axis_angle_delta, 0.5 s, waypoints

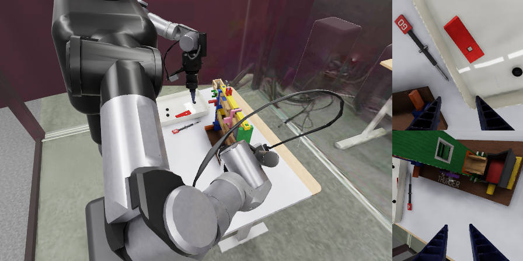R 256 -220 172, 29 59 -75, 17 -80 -57, 29. L 311 229 110, -10 -18 -98, 42 88 -21, 46. Camera -19 -605 821, 26 64 -72, 92 -38 0

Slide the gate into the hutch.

right position: 0.0 0.0 0.0; gripper: 2.9
left position: 0.3 2.4 -4.2; rotation: 0.34 0.48 0.81 35.8; gripper: 4.7
